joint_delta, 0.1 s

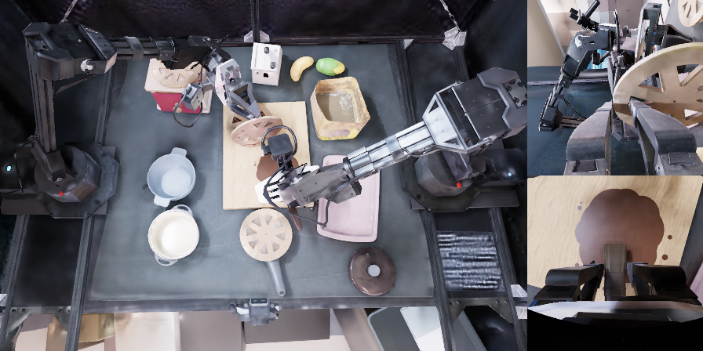R joints 15 17 16 -29 59 105, -29 -60 46, 39 12 -91, 29 -96 0, 24. L joints 38 31 8 -87 94 -143, 82 1 191, -86 -52 0, -1 2 -100, 16. Camera -282 -15 874, 32 0 -95, -2 -100 -1

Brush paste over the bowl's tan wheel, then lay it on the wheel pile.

R498500504501498502476 L500489499496501500484
